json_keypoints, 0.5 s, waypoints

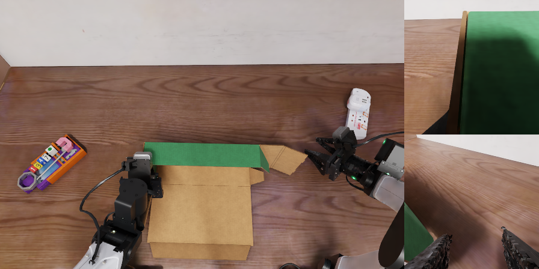R 342 -270 118, 69 64 -34, 68 -74 -3, 48. L 294 194 116, 92 -4 -38, -4 -100 0, 8. Camera -13 41 818, 50 1 -87, 0 -100 -1
{"right": {"points": [259.7, -347.2, 158.4, 319.2, -245.1, 118.6, 365.0, -295.0, 116.7]}, "left": {"points": [183.2, 198.6, 161.2, 293.6, 180.0, 115.8, 294.7, 208.5, 115.8]}}

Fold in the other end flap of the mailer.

{"right": {"points": [260.1, -347.5, 160.2, 319.7, -245.5, 120.3, 365.6, -295.5, 118.8]}, "left": {"points": [180.0, 197.4, 153.4, 287.9, 182.0, 102.1, 289.0, 202.0, 102.3]}}
